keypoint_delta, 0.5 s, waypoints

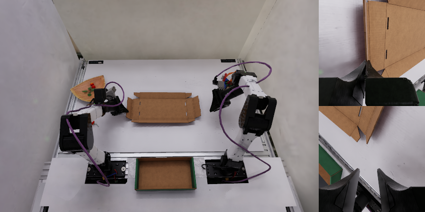R 284 847 481, -64 77 1, 72 59 36, 35. L -209 910 511, 51 69 52, 80 -60 1, 2. Camera 937, -1 86 51, 100 1 0

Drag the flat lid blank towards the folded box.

R500500500497498499503503502 L499491462494505499501500498
